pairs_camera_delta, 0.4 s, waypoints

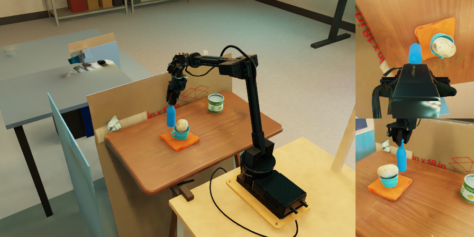R -24 -65 1139, -20 84 50, 34 54 -77, 15. Camera 735, 0 -82 -58

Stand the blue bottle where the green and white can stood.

position x=-115 y=+18 z=-24 rotation rx=+0.4 ry=-1.6 rz=-1.2 grip=-15
